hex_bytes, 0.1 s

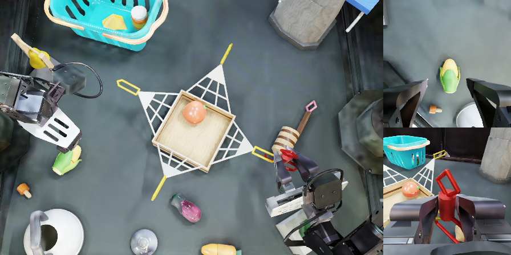R 187 710 155, -32 23 92, 94 1 33, 18. L -275 743 206, 4 100 -2, 84 -4 -54, 56. Camera 848, 0 96 29, 100 0 0

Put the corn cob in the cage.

800800800800800800FFF7CD81285780D8098030D0
